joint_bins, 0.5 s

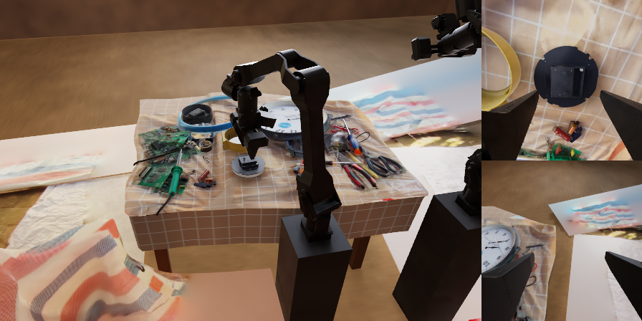R joints 0 69 75 -43 1 0, 353 -231 309, 80 -1 -60, -1 -100 1, 86. L joints 20 105 76 -63 0 104, 304 343 72, -2 -1 -100, -99 -11 3, 75. Camera -580 542 677, 80 -16 -58, -20 -98 0

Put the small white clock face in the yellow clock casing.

128 128 128 128 128 128 255 127 138 116 149 127 124 224
